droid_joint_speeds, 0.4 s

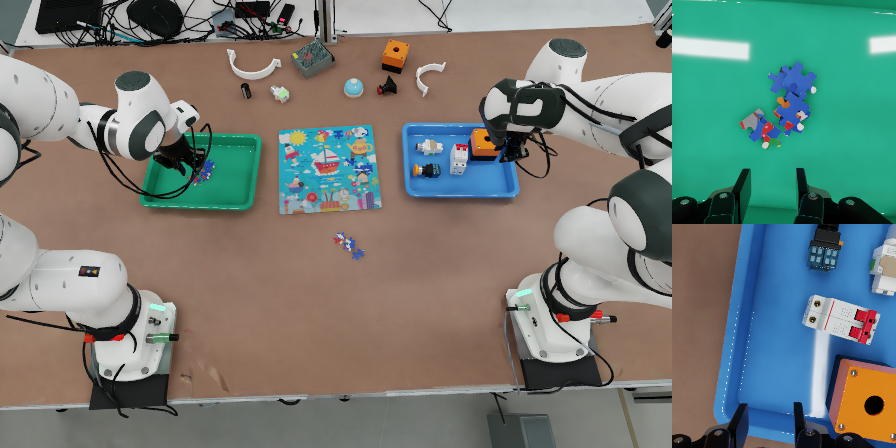R joints -36 -24 52 -157 30 137 -107, 371 -449 152, 0 1 -100, 99 14 0, 36. L joints -3 0 -14 -154 2 154 -17, 397 412 89, 0 0 -100, -1 -100 0, 36. Camera -233 9 1076, 41 0 -91, -4 -100 -1

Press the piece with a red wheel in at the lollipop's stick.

[0.00, 0.00, 0.00, 0.00, 0.00, 0.00, 0.00, 0.60, 0.03, 0.26, 0.08, 0.10, 0.19, 0.14, -0.88, 0.60]
